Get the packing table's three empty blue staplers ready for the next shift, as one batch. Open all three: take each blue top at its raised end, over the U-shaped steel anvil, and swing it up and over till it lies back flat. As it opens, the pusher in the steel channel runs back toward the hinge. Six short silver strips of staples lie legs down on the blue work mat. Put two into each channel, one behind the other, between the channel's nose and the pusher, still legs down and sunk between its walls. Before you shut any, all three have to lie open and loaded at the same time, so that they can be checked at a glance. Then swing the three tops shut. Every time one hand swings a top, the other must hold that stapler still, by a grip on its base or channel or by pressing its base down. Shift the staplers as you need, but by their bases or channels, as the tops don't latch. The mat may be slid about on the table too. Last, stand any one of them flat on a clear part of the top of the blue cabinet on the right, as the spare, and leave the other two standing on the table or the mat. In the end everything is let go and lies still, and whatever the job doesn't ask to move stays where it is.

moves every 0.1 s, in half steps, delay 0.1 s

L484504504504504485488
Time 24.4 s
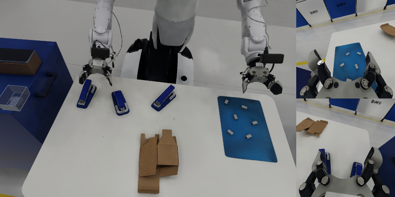C554 R454649374502523403402483494116e453614512 L613641360483516403403517519117e634613498

L471508508511510471488
L459506511510514465480
L461506511510516465486
L459508511510518465479
L459506509508518465486
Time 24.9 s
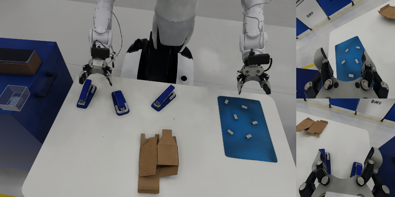C554 R454649374502523403402483494116e453614512 L606644362480529406413540531091e639610497

L457504507506518467480
L457504507506520467487
L459502507506522465491
L459502509506522467500
L459502509504522467500
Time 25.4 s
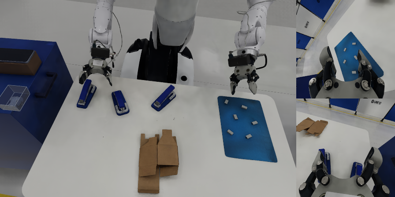C554 R454649374502523403402483494116e453614512 L597646365476543413436561547069e645608491

L459504507504524467500
L459504507504524467500
L459502507502524470500
L459502509502526470500
L461502509502526470500
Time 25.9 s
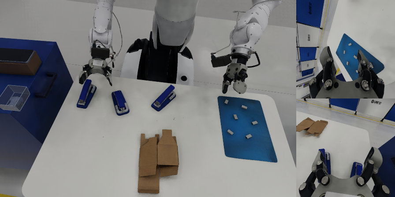C554 R454649374502523403402483494116e453614512 L587648367473554420467573560068e648606483

L461500507502526470500
L459500507502526470500
L461500507501528472500
L461500507501528472500
L461502507503528471500
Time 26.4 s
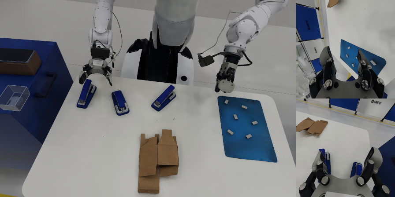C554 R454649374502523403402483494116e453614512 L578650370471564429503575566068e649605474

L461500507503528473500
L474498501500518486500
L478498501500516486500
L478502505502518484500
L474500503500518486500e503484457
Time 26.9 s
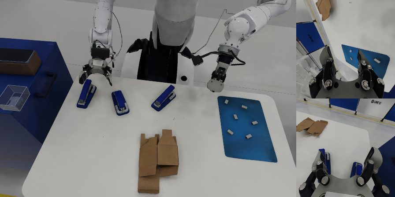C554 R454649374502523403402483494116e453614512 L571650372470571436530570565068e648605466

L484500500499510492500e510482465
L492500499499508490500
L490500501501510490500
L486500502501512490500
L482500502501512490500e504482463
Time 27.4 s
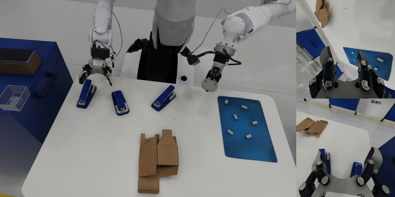C554 R454649374502523403402483494116e453614512 L567651373471574440541567562068e648603460

L482500502501512490500e505476459
L494498497499508492500
hold
hold
hold
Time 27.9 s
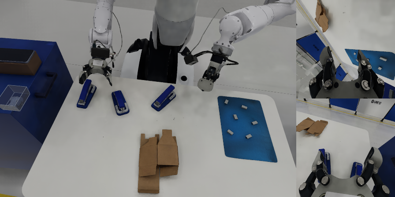C554 R454649374502523403402483494116e453614512 L564651373471576442550564559068e648599452

hold
L486502504503514490500
L471504510504526479500
L461500507503532477500
L461502507503532477500e485458423
L462502504503532477500e487430405
L468500502501534476500
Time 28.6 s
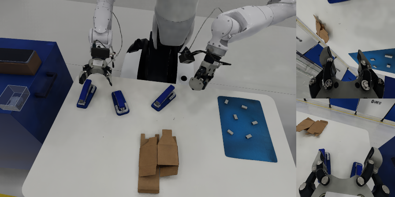C554 R454649374502523403402483494116e453614512 L558653376472583452570552549068e646596443

L468500502501534476500
L464502506503534475500e459416412
L464502504505534477500e452414419
L468500500503536477500
L468500502504536479500
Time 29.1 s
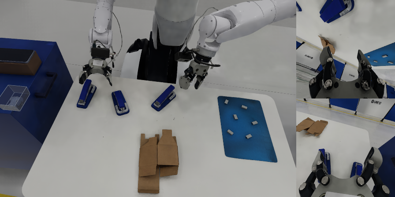C554 R454649374502523403402483494116e453614512 L549654378477590463590534527068e638577422

L466502504506534479500
L466504504506534481500e426424452
L466504502504536481500e421418459
L472504499504536481500
L470504502506536481500
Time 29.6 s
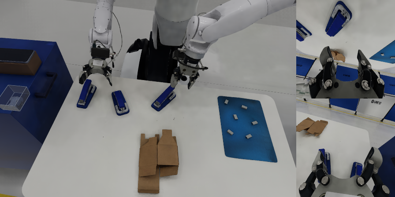C554 R454649374502523403402483494116e453614512 L540655381483596477599516496068e619559410

L470506504506536483500
L466506504506538485500e409446493
L468510502508536485500e407454497
L472508499506536483500
L474514499506538485500
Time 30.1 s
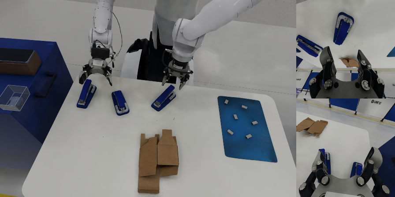C554 R454649374502523403402483494116e453614512 L532657383491599490593505465068e599548407

L472518503507536489500
L484512500503520494500
L490514501505518493500
L493520505507522493500
L490520503505522493500
